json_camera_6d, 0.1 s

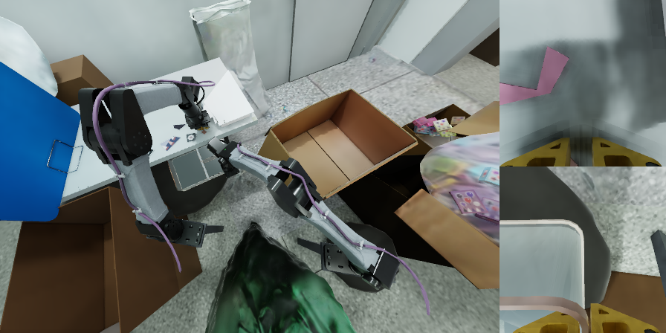R -108 18 709, -18 28 94, 41 89 -18, 2. L -227 -196 695, 4 19 98, 96 -27 1, 8. Camera 559, -6 -39 -92
{"right": {"position": [-0.108, 0.018, 0.709], "rotation": [0.891, -0.358, 0.279, 0.415, 0.892, -0.180], "gripper": 0.002}, "left": {"position": [-0.227, -0.196, 0.695], "rotation": [-0.264, -0.945, 0.192, 0.964, -0.266, 0.014], "gripper": 0.008}}

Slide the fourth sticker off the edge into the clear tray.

{"right": {"position": [-0.108, 0.018, 0.709], "rotation": [0.891, -0.358, 0.279, 0.415, 0.892, -0.180], "gripper": 0.000}, "left": {"position": [-0.221, -0.156, 0.686], "rotation": [-0.248, -0.930, 0.272, 0.969, -0.245, 0.045], "gripper": 0.008}}
